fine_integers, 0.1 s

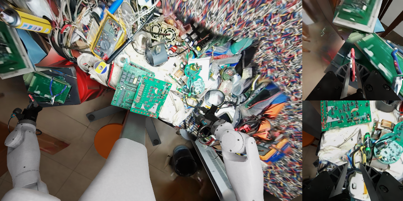R 262 -229 80, 0 35 -94, 100 1 1, 28. L -110 577 -62, 32 45 -84, 81 -59 -1, 11. Camera 414 100 770, -27 -15 -95, 42 -91 2
26162,-22917,8009,-20123,-20442,-3702,2822,-10989,57709,-6163,-24784,-12640,-7316,1067

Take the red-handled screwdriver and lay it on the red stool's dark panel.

26074,-22829,7476,-20114,-20410,-3671,2812,-11011,57723,-6611,-24792,-12637,-7315,0
